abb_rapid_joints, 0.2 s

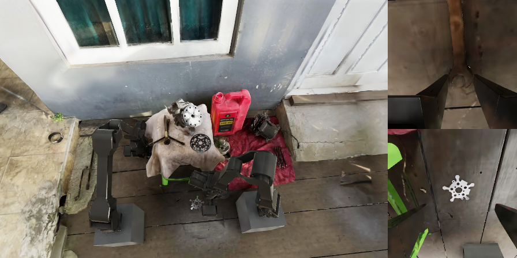R joints 65 109 26 4 -5 159, 87 -68 -202, 0 23 -97, -100 5 1, 85. L joints -10 146 75 -21 1 -7, 362 232 -286, -3 -1 -100, -7 -100 1, 27. Camera -126 -22 762, 52 -3 -85, -9 -100 -2
T_ROB_R: MoveAbsJ [65.5,108.6,26.3,4.2,-5.4,159.1], vmax, fine, tool0;
T_ROB_R: g_MoveTo 85.3;
T_ROB_L: MoveAbsJ [-10.5,146.0,75.2,-20.9,0.5,-6.6], vmax, fine, tool0;
T_ROB_L: g_MoveTo 27.4;

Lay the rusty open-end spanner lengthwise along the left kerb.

T_ROB_R: g_MoveTo 86.0;
T_ROB_L: MoveAbsJ [-2.2,141.7,72.7,-22.8,-0.3,1.5], vmax, fine, tool0;
T_ROB_L: g_MoveTo 12.4;
